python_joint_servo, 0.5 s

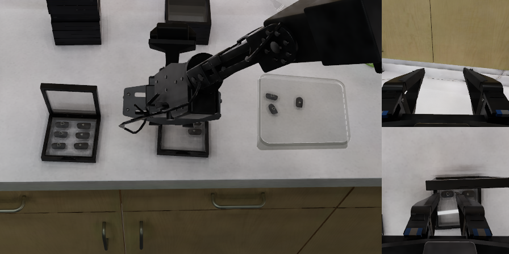R joints 30 46 12 -58 24 93, 453 -126 29, 44 -17 -88, -24 -97 7, 28. L joints 5 -57 66 1 -16 0, 292 313 488, 99 7 10, 7 -100 -2, 65. Camera 1 0 701, 53 -19 -83, -21 -97 9
right.servo_j([0.518, 0.801, 0.207, -1.010, 0.425, 1.626])
right.gripper.move(0.028)
left.servo_j([0.081, -0.994, 1.147, 0.014, -0.275, 0.005])
left.gripper.move(0.065)

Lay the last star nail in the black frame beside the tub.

right.servo_j([0.488, 0.678, 0.311, -0.829, 0.496, 1.174])
right.gripper.move(0.027)
